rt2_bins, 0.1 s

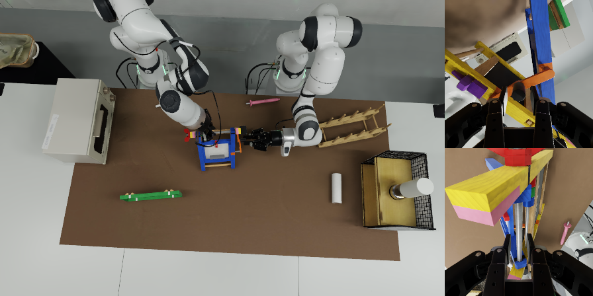R 480 -15 293, -4 33 -94, -99 -11 0, 25. L 462 133 122, 10 -100 -1, 86 8 50, 36. Camera 875 42 1449, -27 -1 -96, -4 100 0

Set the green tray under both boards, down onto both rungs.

0 129 124 138 128 128 128 180 128 133 128 128 128 128 153
